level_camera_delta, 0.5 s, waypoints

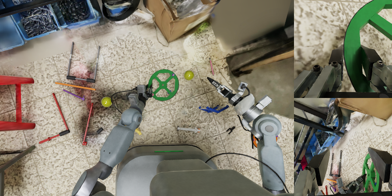R 362 733 123, -60 40 69, 60 80 5, 59. L 111 1026 131, 39 64 66, 88 -48 -5, 23. Camera 1105, 9 100 5, 100 -9 0

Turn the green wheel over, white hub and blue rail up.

R405595495464497549499 L540460510491481441477
